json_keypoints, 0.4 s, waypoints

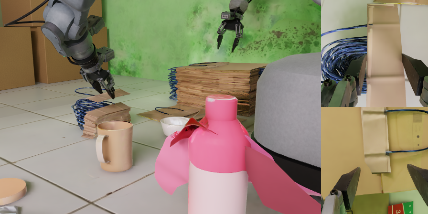R 574 -308 231, 7 30 -95, 96 25 14, 66. L 505 302 121, 38 -56 -74, -92 -34 -21, 47. Camera -418 817 325, 77 -60 -23, -62 -79 0
{"right": {"points": [565.9, -344.3, 345.7, 532.8, -318.7, 225.3, 614.9, -297.6, 237.7]}, "left": {"points": [460.2, 369.6, 210.1, 474.6, 291.2, 114.4, 536.1, 313.8, 128.6]}}

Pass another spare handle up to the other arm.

{"right": {"points": [552.8, -319.9, 351.3, 527.7, -305.4, 227.2, 598.4, -261.1, 247.8]}, "left": {"points": [457.9, 329.4, 227.7, 477.5, 256.4, 130.9, 525.7, 272.6, 142.5]}}
